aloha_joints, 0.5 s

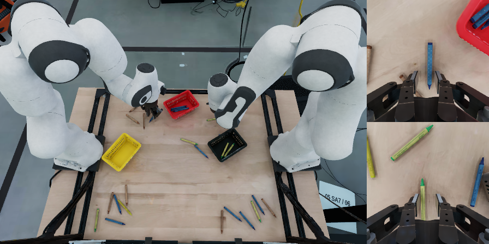R joints -11 16 -19 -157 5 166 92, 189 -163 30, 1 -13 -99, -98 -19 1, 27. L joints 21 16 14 -156 -25 163 -50, 208 180 28, -12 7 -99, -48 -88 0, 29. Camera -312 4 1016, 44 1 -90, 1 -100 -1
[0.367, 0.272, 0.242, -2.722, -0.434, 2.837, -0.867, 0.34, -0.188, 0.285, -0.331, -2.741, 0.090, 2.900, 1.602, 0.32]

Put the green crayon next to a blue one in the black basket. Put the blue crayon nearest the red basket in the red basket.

[0.375, 0.313, 0.233, -2.673, -0.472, 2.842, -0.844, 0.34, -0.204, 0.326, -0.315, -2.710, 0.096, 2.918, 1.588, 0.32]
